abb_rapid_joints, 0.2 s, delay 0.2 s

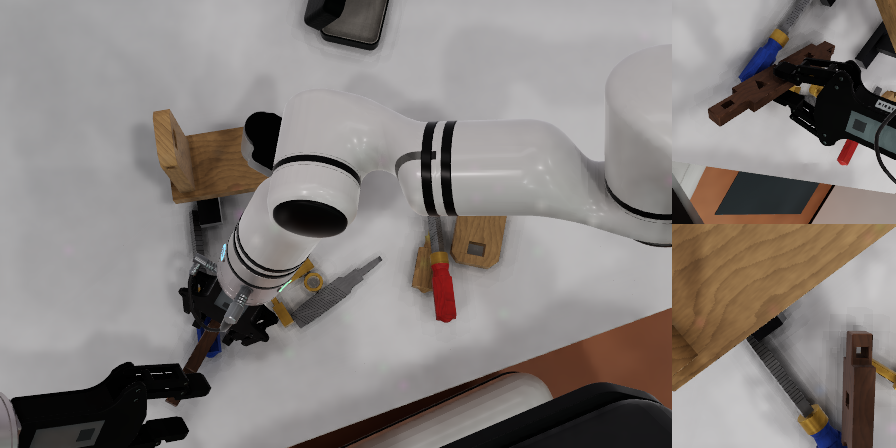R joints 73 122 -135 -48 76 57 106, 270 122 47, -9 38 -92, -79 -60 -17, 25. L joints -15 -92 83 85 87 107 -218, 205 159 198, -20 -73 -66, 45 -66 59, 42. Camera 163 46 923, 17 -7 -98, -41 -91 0
T_ROB_R: MoveAbsJ [73.4,121.7,-135.1,-47.8,75.5,57.2,106.0], vmax, fine, tool0;
T_ROB_R: g_MoveTo 25.5;
T_ROB_L: MoveAbsJ [-14.9,-92.2,82.5,85.2,86.9,107.1,-217.8], vmax, fine, tool0;
T_ROB_L: g_MoveTo 42.2;

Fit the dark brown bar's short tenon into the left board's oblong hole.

T_ROB_R: MoveAbsJ [73.4,121.7,-135.1,-47.7,75.6,57.2,105.8], vmax, fine, tool0;
T_ROB_R: g_MoveTo 0.0;
T_ROB_L: g_MoveTo 43.1;
